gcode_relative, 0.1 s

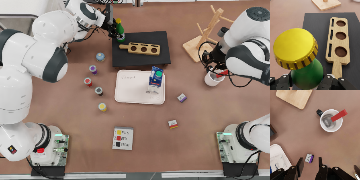R 308 -335 263, 0 0 -100, -49 -87 0, 36. L 636 124 127, 4 -67 -74, -100 -5 0, 53. Camera -96 26 1037, 35 1 -94, -1 -100 -2

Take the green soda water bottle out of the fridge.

T1 G91 G1 X0.0 Y0.0 Z0.0 A0.0 B0.0 C0.0 S35.6
T2 G91 G1 X-0.3 Y0.1 Z-0.2 A0.0 B0.0 C0.0 S12.5
